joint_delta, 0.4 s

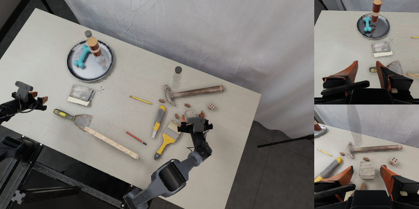R joints -39 121 -63 -93 -47 52, 453 -388 73, 72 41 -55, 47 -88 -3, 77. L joints 0 54 -32 -4 36 5, 243 295 165, 61 -1 -79, -1 -100 1, 50. Camera 117 -346 1242, 27 12 -96, 40 -92 0

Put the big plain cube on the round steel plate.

R517552495565513434499 L500499503505504495501
